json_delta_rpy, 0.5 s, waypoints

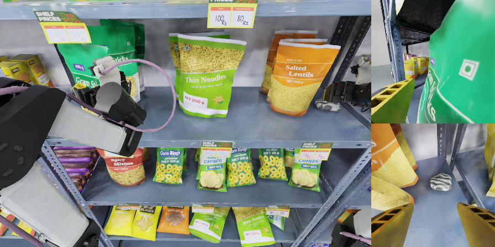R 429 -461 97, 79 -11 -60, -19 -98 -6, 79. L 351 315 195, 63 74 22, 75 -66 5, 75. Camera -137 47 427, 79 3 -62, 2 -100 -1

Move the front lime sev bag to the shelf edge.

{"right": {"position": {"x": -13.3, "y": 124.0, "z": 59.9}, "rotation": {"roll": -1.4, "pitch": -27.1, "yaw": 23.1}, "grip": 0.80}, "left": {"position": {"x": 0.1, "y": 0.3, "z": -0.3}, "rotation": {"roll": 0.0, "pitch": -0.1, "yaw": 0.0}}}
